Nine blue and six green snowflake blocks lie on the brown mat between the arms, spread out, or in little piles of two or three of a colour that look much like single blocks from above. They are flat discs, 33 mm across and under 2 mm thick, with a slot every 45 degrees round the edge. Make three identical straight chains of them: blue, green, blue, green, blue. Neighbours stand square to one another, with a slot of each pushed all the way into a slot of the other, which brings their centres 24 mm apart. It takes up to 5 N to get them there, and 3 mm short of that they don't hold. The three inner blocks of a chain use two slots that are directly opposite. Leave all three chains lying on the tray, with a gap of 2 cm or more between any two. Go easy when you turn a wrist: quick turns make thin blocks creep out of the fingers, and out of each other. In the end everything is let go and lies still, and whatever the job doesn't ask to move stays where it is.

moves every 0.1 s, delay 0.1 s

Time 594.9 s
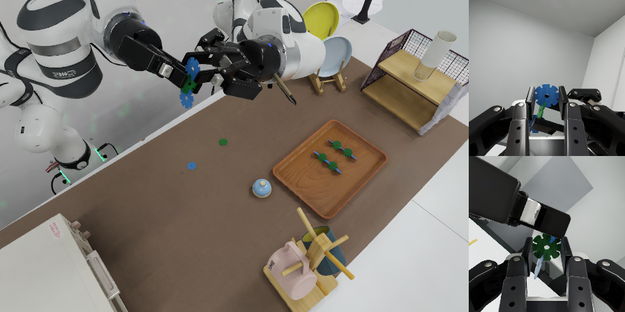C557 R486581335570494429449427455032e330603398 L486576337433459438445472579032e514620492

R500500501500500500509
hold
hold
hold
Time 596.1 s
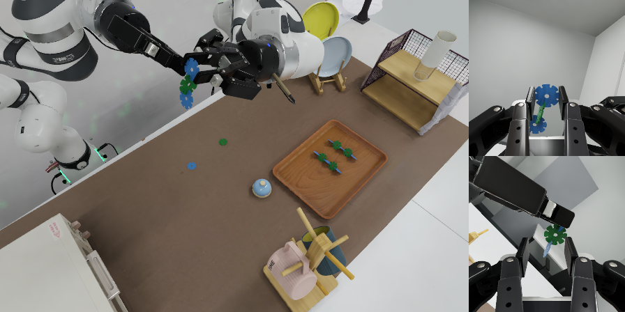C557 R478583349571500430457422456041e321606399 L485577337433459438444472578032e513620493

R479526520501503513500
R483532519502503514500
R485538522502503517500
R488530518502503513500
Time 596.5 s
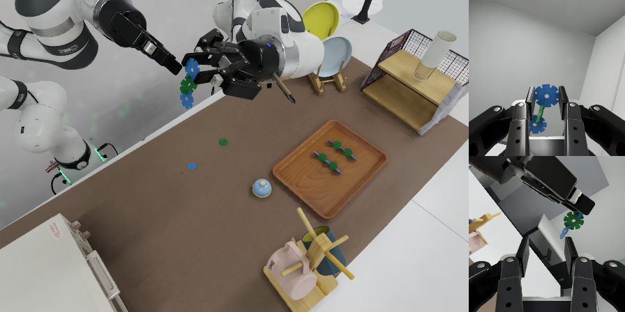C557 R474591357569510429467417456041e316608400 L485577337433459438444472578032e513619493

R490532517502502514500 L501497501501501502490
R492535517502501515500 L502495501502502503490
R494541520502501517500 L502494502503503504490
R494532516502501513500 L502495502503503503490
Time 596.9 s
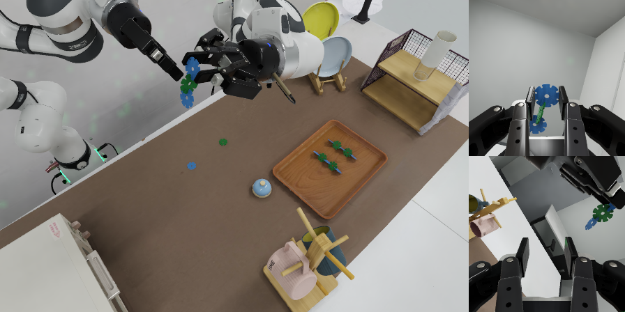C557 R473600363567520428478413456041e315608402 L486576337434459438445471578032e513619493

R497533516502500513500 L503493503505503504490
R499536516503499515500 L503492504506504506490
R501542518504499518500 L504490505507505507490
R502532514503500514500 L503493503506504505490
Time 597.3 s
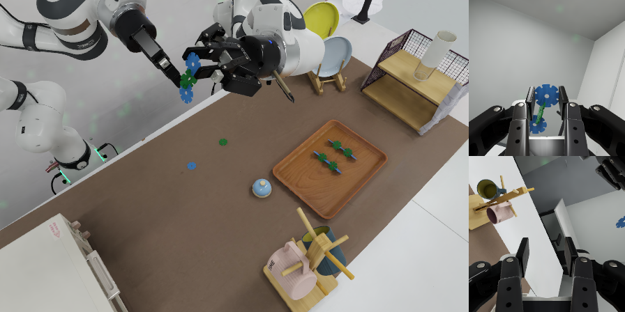C557 R473610368564529429490411455041e316608401 L486574338434458438447467578032e513619493

R505533515503500514500 L504493503507505506490
R508537517503499515500 L504493503508506507490
R510544520504498518500 L505492504509507508490
R511547522504498519500 L504492504510507509490
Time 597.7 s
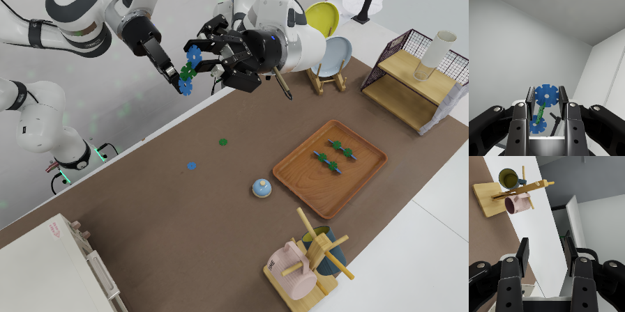C557 R473620373561539431503412453041e317607401 L487572339434458438453459578032e513618494

R511548523504497520500 L503492504511508510490
R511547523504497520500 L502493503512509510490
R511547524504497520500 L501495502515510512490
R511546524505496519500 L501497501517512514490
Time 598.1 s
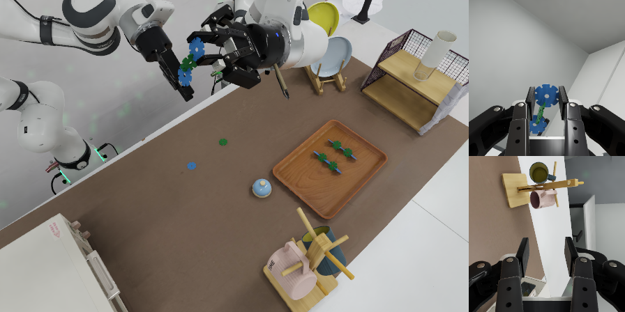C557 R475634380556551435520415450041e322605401 L488570340434457438463448577032e514618495

R512545525505496519500 L500499500519513516490
R512544525505495519500 L500500500520514517490
R513543525505495519500 L499500499520514517490
R514542525506495518500 L499501499520514516490
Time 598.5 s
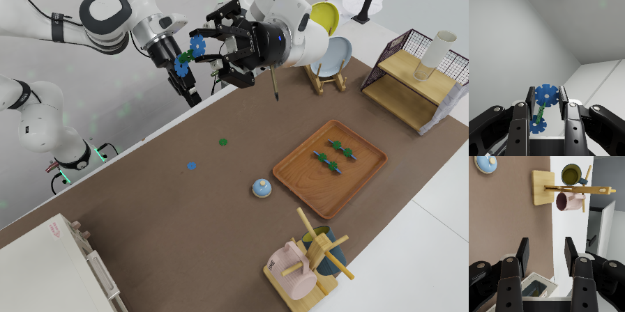C557 R477648387550563441537422449041e328603401 L488569341434456439482430569032e514618495

R512529517504497514500 L499501499515510511490
R514528518505496514500 L500502499515510511490
R514531520506495514500 L500502499517511512490
R515536524507494516500 L500502499519513514490
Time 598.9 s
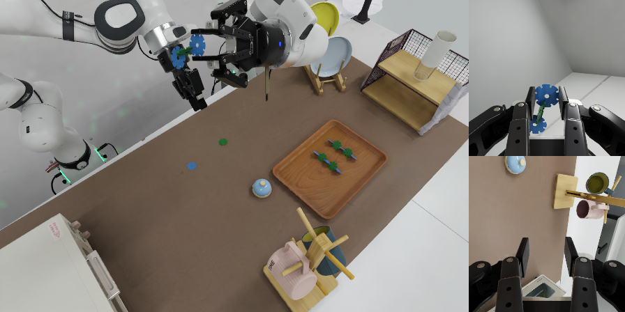C557 R478658393544571446549430448041e334602401 L488569341434456439500419559032e514618495

R514527518505496513500 L500502499515510510490
R516529520505495513500 L499502499515510510490
R517531522506494513500 L499503498517511511490
R518537526508493515500 L499503498519513514490
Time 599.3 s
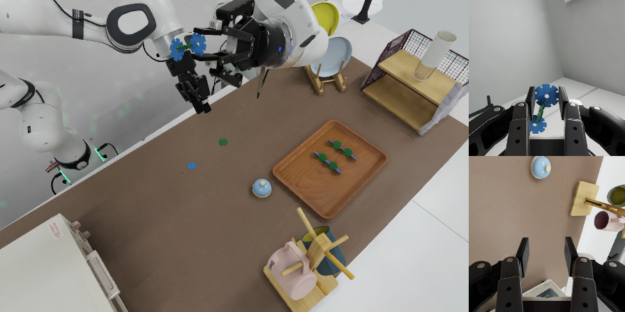C557 R479668399538579451560439449041e340601402 L488568341435455439517413546032e515618495

R517528521506495511500 L499503498515510510490
R519529521507494511500 L499503498515510510490
R519532524507493512500 L499503498517511511490
R519537527509492514500 L500503498520513513490
